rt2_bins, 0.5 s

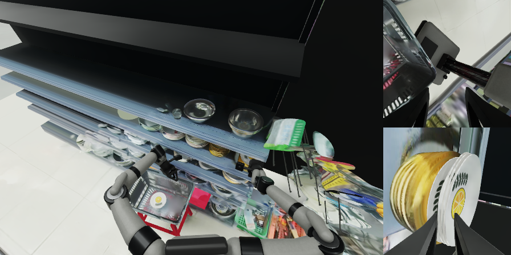R 444 -352 101, 80 -10 -60, 57 -21 80, 18. L 408 106 35, -38 -47 -80, -65 -49 59, 39. Camera -98 -1 996, 69 -1 -72, -4 -100 -3

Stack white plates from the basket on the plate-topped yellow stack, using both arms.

0 117 129 134 128 128 127 203 128 128 128 128 128 128 140
